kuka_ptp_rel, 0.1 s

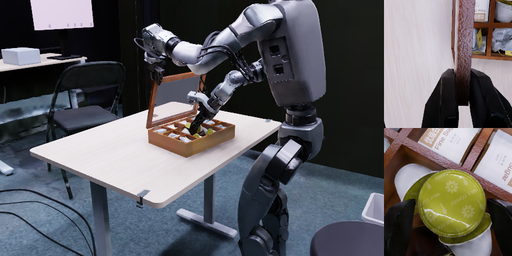R joints -42 8 40 36 31 32 -26, 288 53 56, 60 22 -77, 38 -92 3, 58. L joints -56 41 -10 18 32 6 -91, 354 167 228, 23 -33 -91, -96 9 -28, 10. Camera -450 1014 470, 58 -75 -33, -79 -61 0

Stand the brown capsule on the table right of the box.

R: PTP_REL {A1 1.73, A2 -1.99, A3 -0.78, A4 -8.44, A5 2.09, A6 5.73, A7 -2.75}
R: GRIP(46.1)
L: GRIP(0.0)
